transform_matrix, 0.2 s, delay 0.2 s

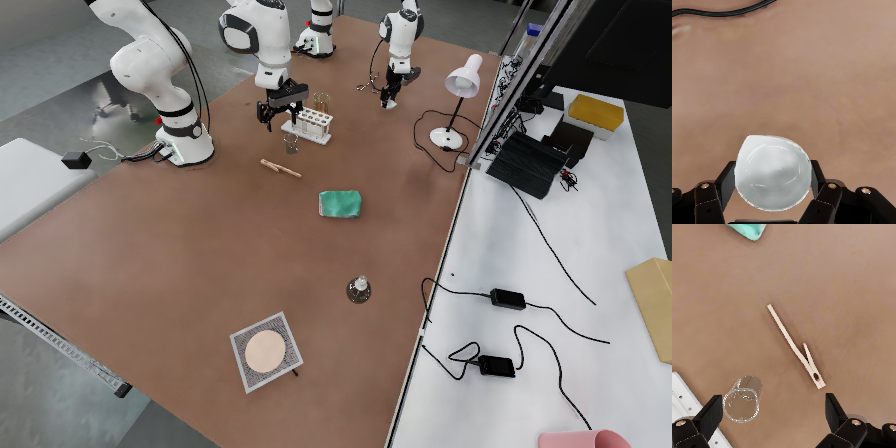R 340 -412 170, 0 0 -100, -52 -86 0, 89. L 561 141 49, 1 0 -100, -23 -97 0, 67. Camera 828 -1091 760, -20 55 -81, 90 44 7
right matrix: 0.856 -0.517 -0.002 0.340 -0.517 -0.856 0.003 -0.412 -0.003 -0.001 -1.000 0.170; gripper: 0.089
left matrix: 0.972 -0.234 0.008 0.561 -0.234 -0.972 0.002 0.141 0.008 -0.004 -1.000 0.049; gripper: 0.067

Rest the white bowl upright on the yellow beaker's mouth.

left matrix: 0.972 -0.234 0.003 0.559 -0.234 -0.972 0.001 0.142 0.002 -0.001 -1.000 0.065; gripper: 0.027
